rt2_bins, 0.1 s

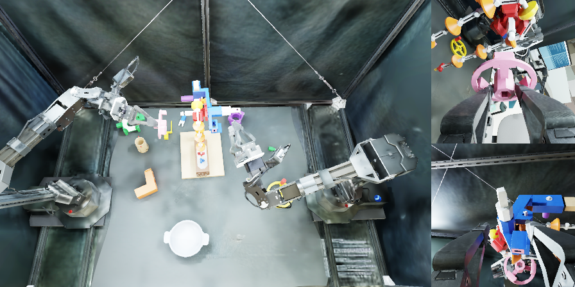R 114 -75 373, 92 33 22, 19 14 -97, 42. L 130 146 370, -25 -94 -22, -45 -9 89, 25. Camera -251 -6 1043, 43 -2 -90, -2 -100 2

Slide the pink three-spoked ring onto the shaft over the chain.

0 130 130 128 124 121 126 75 130 125 131 125 130 131 206
